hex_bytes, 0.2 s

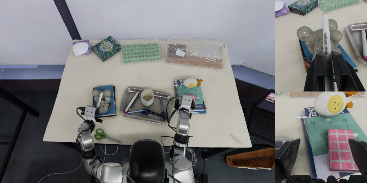R 256 954 434, 25 45 86, 97 -5 -25, 74. L -240 909 367, 20 40 90, 97 7 -25, 12. Camera 1052, -2 89 45, 100 2 0

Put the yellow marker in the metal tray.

7EB8FA74E7CF7718651508529208D67447DD86BE87
